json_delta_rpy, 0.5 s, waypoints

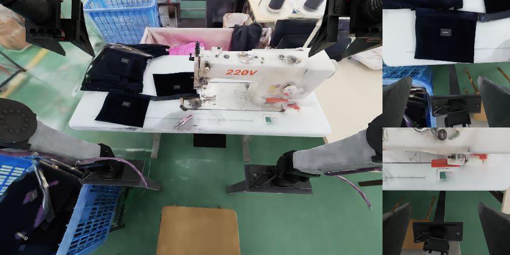R 274 -348 320, 50 2 -87, 0 -100 -2, 87. L 275 348 315, 50 -3 -87, -4 -100 1, 87. Camera -89 -3 558, 46 4 -89, 4 -100 -2

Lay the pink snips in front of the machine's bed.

{"left": {"position": {"x": -11.3, "y": -45.5, "z": -43.9}, "rotation": {"roll": -0.2, "pitch": -1.7, "yaw": -7.5}, "grip": 0.50}}
